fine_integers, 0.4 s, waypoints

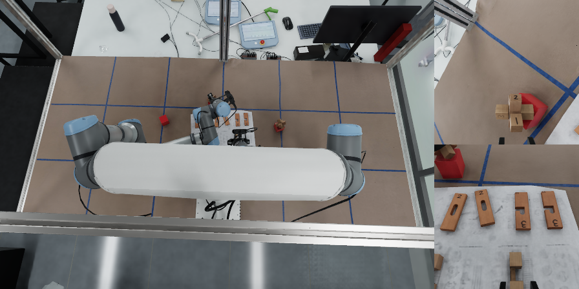R 356 -107 75, 55 4 -84, 6 -100 -1, 29. L 573 56 160, 56 23 -80, -63 -51 -59, 28. Camera -181 -4 1635, 30 1 -95, 3 -100 -1
35643,-10695,7537,-29864,-915,-8878,2912,57289,5558,15973,-23086,11790,-5667,2802

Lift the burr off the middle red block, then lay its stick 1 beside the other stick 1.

35655,-10711,7533,-29866,-917,-8876,2897,60719,6834,10086,-22512,11712,-6324,2825
